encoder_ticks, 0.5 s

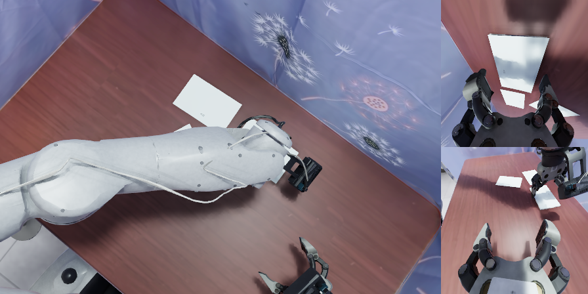R joints -22 -19 -19 -89 -53 -30 -37, 341 -202 105, 24 91 -34, 97 -26 -1, 100. L joints 15 -110 15 -22 41 -33 -47, 516 -54 30, 25 -1 -97, -97 3 -25, 99. Camera 311 -64 956, 16 10 -98, 58 -81 1
1796,1828,1831,1035,1442,1703,1627,100,2214,800,2216,1800,2513,1669,1512,99

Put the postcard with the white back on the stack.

1796,1828,1831,1035,1442,1703,1627,100,2166,871,2182,1653,2471,1702,1429,100
